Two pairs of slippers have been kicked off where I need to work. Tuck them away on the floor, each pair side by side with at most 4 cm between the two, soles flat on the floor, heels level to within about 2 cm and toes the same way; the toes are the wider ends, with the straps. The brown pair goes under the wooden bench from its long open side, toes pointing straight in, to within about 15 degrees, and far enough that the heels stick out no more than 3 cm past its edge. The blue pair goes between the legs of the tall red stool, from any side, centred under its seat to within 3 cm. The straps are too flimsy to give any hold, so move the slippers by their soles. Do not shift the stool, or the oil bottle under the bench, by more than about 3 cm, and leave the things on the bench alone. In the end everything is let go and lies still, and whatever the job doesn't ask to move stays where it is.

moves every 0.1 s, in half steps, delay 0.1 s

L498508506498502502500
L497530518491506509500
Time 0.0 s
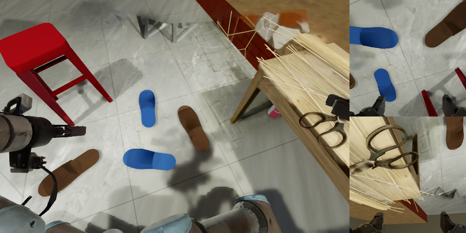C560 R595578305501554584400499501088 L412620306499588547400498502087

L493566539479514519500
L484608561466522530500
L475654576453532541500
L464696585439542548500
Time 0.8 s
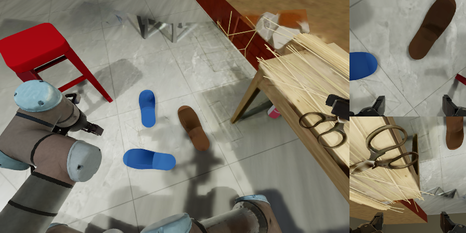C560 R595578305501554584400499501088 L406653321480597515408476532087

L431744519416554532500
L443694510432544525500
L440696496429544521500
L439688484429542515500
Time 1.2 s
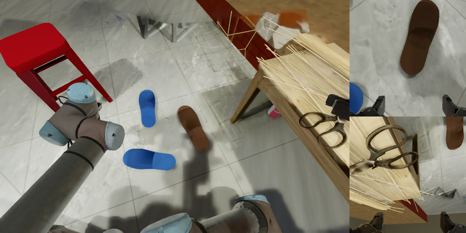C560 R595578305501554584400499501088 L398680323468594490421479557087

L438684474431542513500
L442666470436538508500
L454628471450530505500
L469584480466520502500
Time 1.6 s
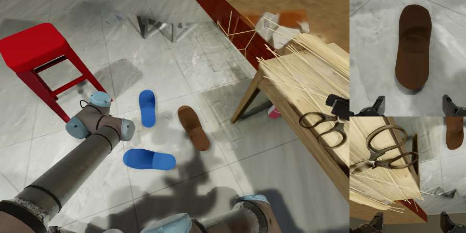C560 R595578305501554584400499501088 L391702320460586469433495574087

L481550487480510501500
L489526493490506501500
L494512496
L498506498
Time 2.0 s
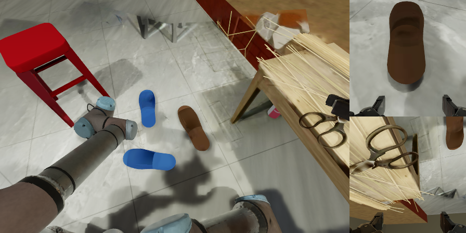C560 R595578305501554584400499501088 L389706319458584465436500577087

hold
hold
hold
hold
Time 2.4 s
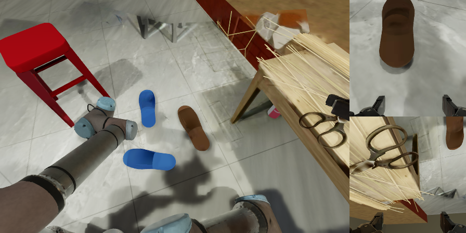C560 R595578305501554584400499501088 L389707319458584465436500577087

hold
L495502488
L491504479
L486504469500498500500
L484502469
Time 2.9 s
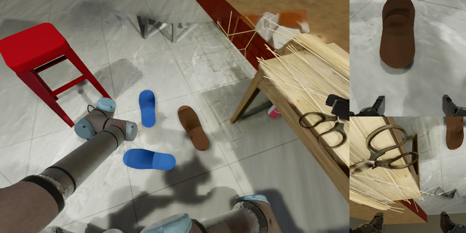C560 R595578305501554584400499501088 L389707317458584465436500577087

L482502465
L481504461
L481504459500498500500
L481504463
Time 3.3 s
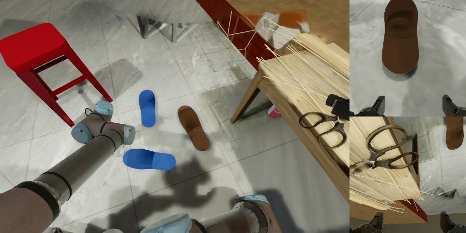C560 R595578305501554584400499501088 L387708313458584465436500576087

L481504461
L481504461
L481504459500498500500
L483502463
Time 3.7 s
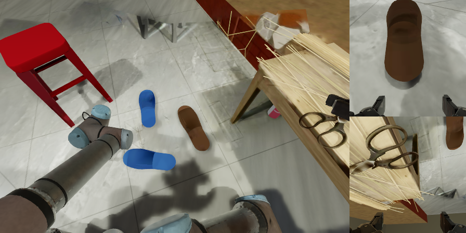C560 R595578305501554584400499501088 L384709308458584464435500576087

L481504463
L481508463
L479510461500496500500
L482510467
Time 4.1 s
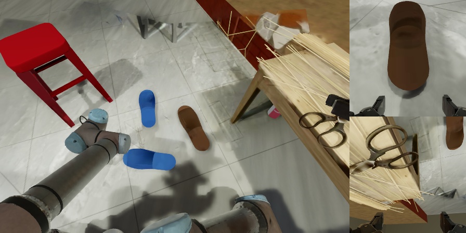C560 R595578305501554584400499501088 L382710303459584464435500576087

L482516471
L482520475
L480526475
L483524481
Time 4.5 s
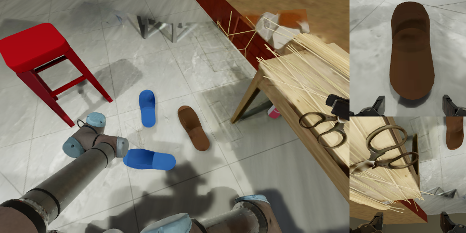C560 R595578305501554584400499501088 L380712300459583463434500575087

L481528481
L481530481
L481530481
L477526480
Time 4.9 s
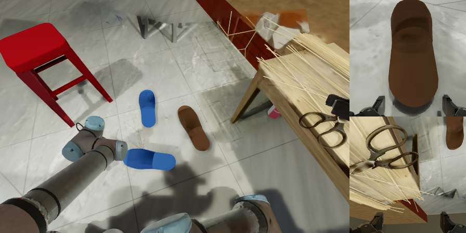C560 R595578305501554584400499501088 L378715298459584463434500575087

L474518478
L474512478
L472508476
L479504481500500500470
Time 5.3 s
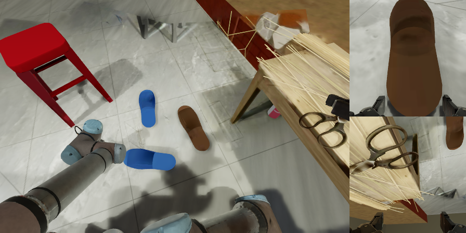C560 R595578305501554584400499501088 L375718295459583463434501575087

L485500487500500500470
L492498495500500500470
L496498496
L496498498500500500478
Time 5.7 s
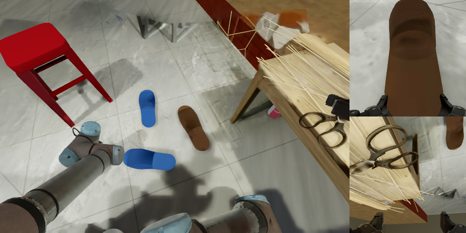C560 R595578305501554584400499501088 L373718293459583463434501575079

L498498498500500500478
R488490505 L498486500500500500478
R477482510 L500474500
R465472512 L508462501500512502490
R459468515 L517452507498524502490
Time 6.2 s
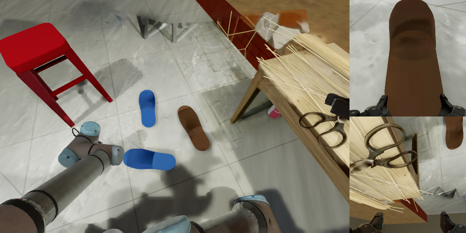C560 R593576305501554584400499501088 L373716293458583463435501576079

R455464517 L529452510498538502490
R453462517 L537456509498550502490
R451460517 L543460509500558502490
R451460517 L547462511500562502490
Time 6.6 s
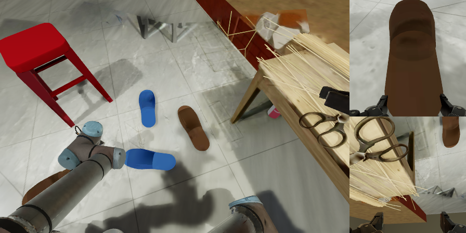C560 R588572307501554584400499501088 L377711294452583470447501585079

R451458519 L549464511500564502490
R451458519 L551464511500566502490
R451458519 L551464511500566500490
R451458519 L551464513500566500490
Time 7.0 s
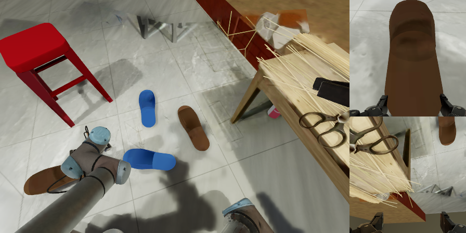C560 R582568309501554584400499501088 L382707295445582484472501596079

R451460519 L551466513500566500490
R451460519 L551466513500566500490
R451460519 L551466513502568502490
R451458519 L551466513502568502490
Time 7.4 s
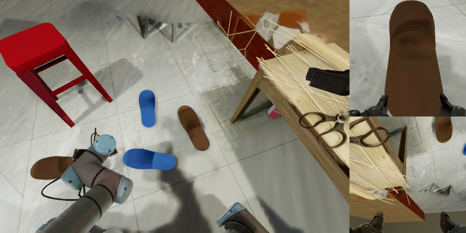C560 R576563312501554584400499501088 L389703297443582499500501600079

R451458517 L551466513502568502490
R451458517 L553466512500566500490
R451458517 L553466510500566500490
R451460519 L553466510500566500490
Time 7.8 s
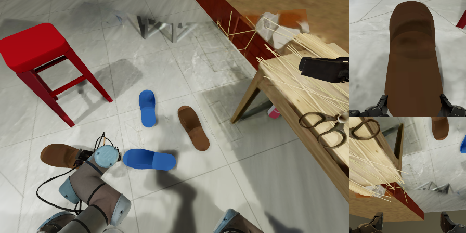C560 R570558314501554584400499501088 L395699298445582515528501596079

R451460519 L553464510502566500490
R451460519 L553464510502566500490
R451460519 L553464510502566502490
R451460519 L553466510502566502490
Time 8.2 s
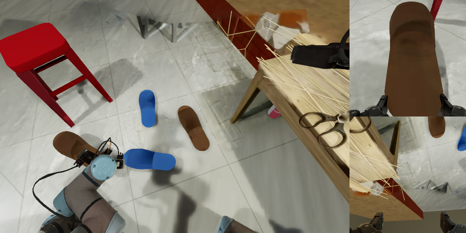C560 R564553316501554584400499501088 L402694299452582532556501583079

R451460519 L553466510502566502490
R451458519 L555466512502566500490
R453460517 L551468511500564500490
R455462517 L549468511500560500490
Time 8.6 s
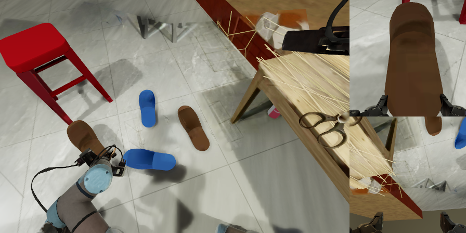C560 R558549318501554584400499501088 L407691301461581543574501567079

R463468515 L543474507500552500490
R469474512 L536478506502542500490
R477480510 L526484504502532500490
R482486507 L518488503502522500490
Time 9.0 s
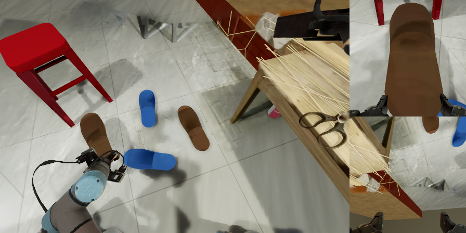C560 R554545320501554584400499501088 L412688301470581550587501550079

R490490505 L512492503500514500490
R494494502 L508494501500508500490
R496496500 L504496502
L502496500
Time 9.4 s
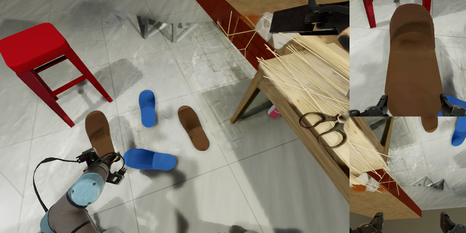C560 R553544320501554584400499501088 L413687302473581552589501545079

hold
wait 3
L508498503500502498490
L524498506498508498490
L551498515494520496490
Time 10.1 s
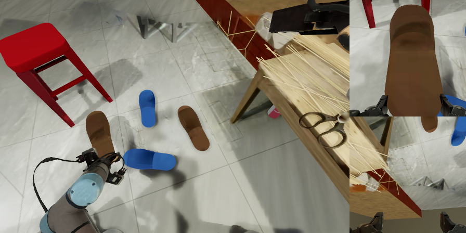C560 R553544320501554584400499501088 L414687302474581552590501544079

L582500522490532497490
L616500530488546495490
L651500536486560495490
L683502540483572493490
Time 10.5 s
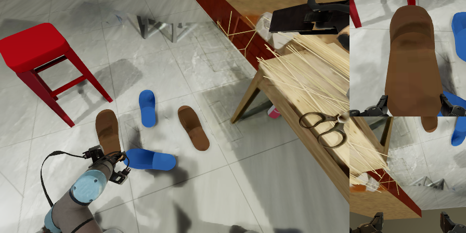C560 R553544320501554584400499501088 L424687304483584551595501531079

L711502540485584493490
L735504538487594493490
L755506535491602491490
L769510528495608490490
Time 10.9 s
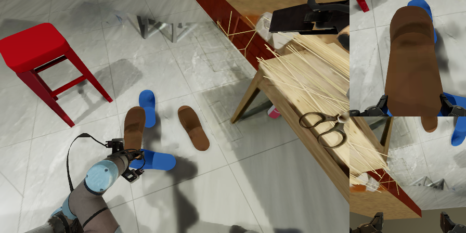C560 R553544320501554584400499501088 L450687309503588548600499495079

L710508518497584492490
L711510510503588490490
L715512501507590489490
L728516494511598487490
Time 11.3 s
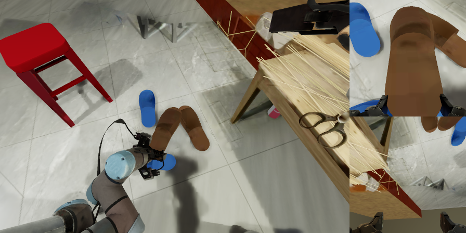C560 R553544320501554584400499501088 L477689311525587542590495458079

L736518486515602485490
L729520476519600485490
L712522469521594485490
L688522465523586484490
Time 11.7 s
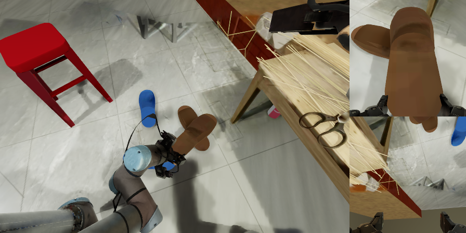C560 R553544320501554584400499501088 L505691310546583532565494424079

L658522465521574485490
L624518469519560487490
L589514476513544489490
L557510484510528493490
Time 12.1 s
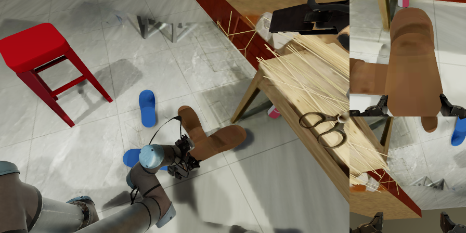C560 R553544320501554584400499501088 L524693306559577523539498408079

L531506490506516496490
L518504495504508498490
L508502497
L504502500
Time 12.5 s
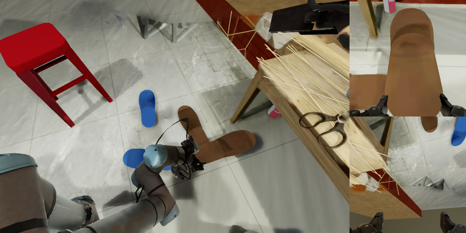C560 R553544320501554584400499501088 L527694304562576521533500406079

hold
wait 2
L512502505
L544502521
L591502542
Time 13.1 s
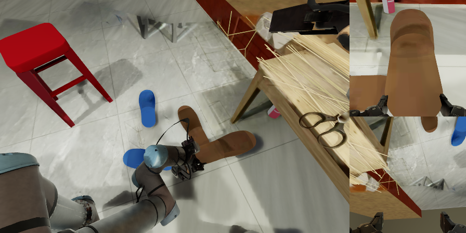C560 R553544320501554584400499501088 L528694305562576521533500405079

L645506564
L696512583500500498490
L737524594
L694522575
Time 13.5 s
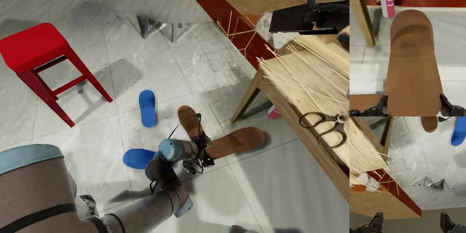C560 R553544320501554584400499501088 L547694313562575521532500405079

L712534574502500496490
L723546571
L741558570
L692548553
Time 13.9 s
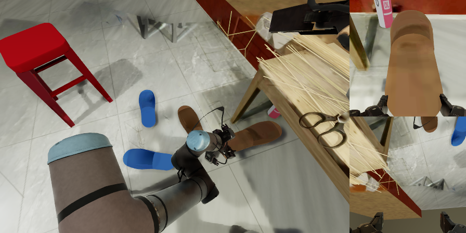C560 R553544320501554584400499501088 L573699322563574522532500405079

L688554545500500496490
L671556536
L654556529
L624548522
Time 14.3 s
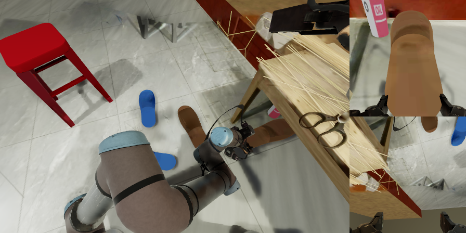C560 R553544320501554584400499501088 L596705328564573522532500405079

L583534514
L549522507
L524512504
L512508501
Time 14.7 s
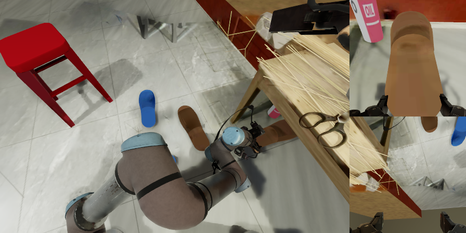C560 R553544320501554584400499501088 L606709329565573521532499405079

L506504502
hold
hold
hold
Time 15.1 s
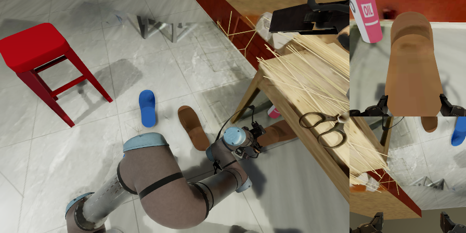C560 R553544320501554584400499501088 L606710329565573521532499405079

hold
L500514500
L502526500
L504534500
L506538502
L508540501500498500490
L512536503
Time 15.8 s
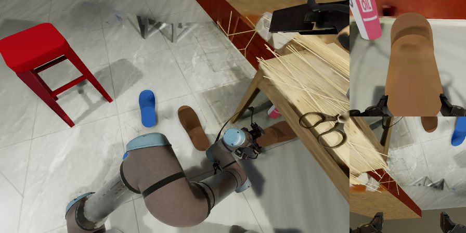C560 R553544320501554584400499501088 L607714329564573521532499405079

L514530505
L512522503
L508514503
L506508502502500500514
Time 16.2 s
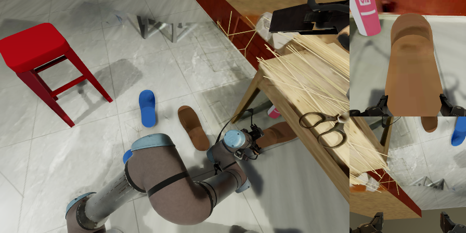C560 R553544320501554584400499501088 L608717330564573522533499406079

L502504500502500500509
L502502500500500500509
L500500500500500500509
L479480493500500500508
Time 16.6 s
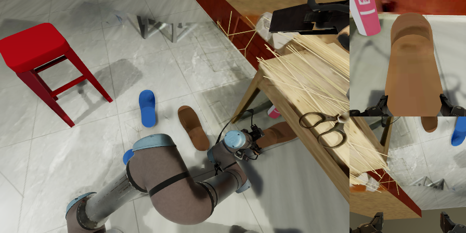C560 R553544320501554584400499501088 L609717330564573522533500406087

L459460487
L440442480
L428424477500496500500
L428424479500484500500
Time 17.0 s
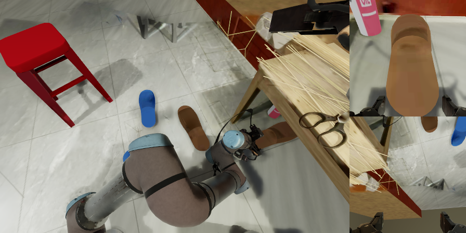C560 R553544320501554584400499501088 L604713328564574522533500406087

L430426479500472500500
L437430482500458500500
L443434482500448498500
L445436484502440498500
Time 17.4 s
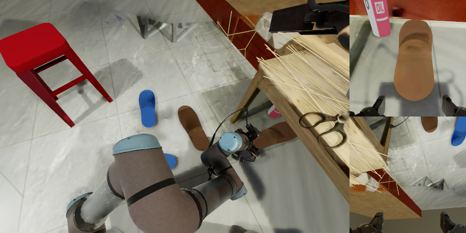C560 R553544320501554584400499501088 L596705326560574530545500411087

L447436486502436498500
L447438486502434500500
L447438486500434500500
L447438486500434500500
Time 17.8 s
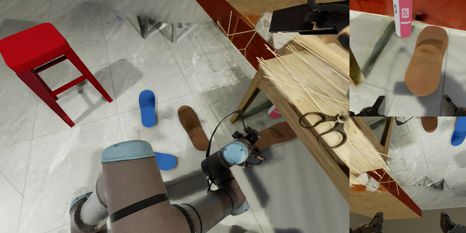C560 R553544320501554584400499501088 L590697324550573546567500426087

L447438486500434500500
L449440485500438500500
L453444487502440500500
L459452489502450500500
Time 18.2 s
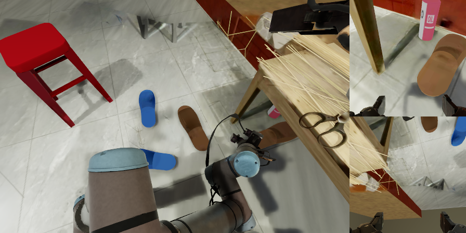C560 R553544320501554584400499501088 L584690322536574557585500447087

L465460490502458500500
L475468492502470498500
L484474495502478498500
L490482497500486498500
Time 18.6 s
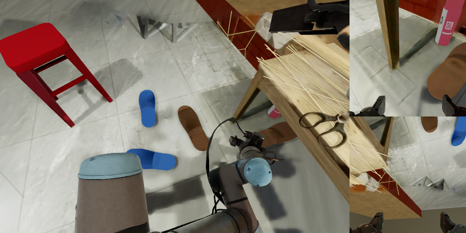C560 R553544320501554584400499501088 L580687321526573563592500462087

L494488498500492500500
L496492498
L498494500
L498494500
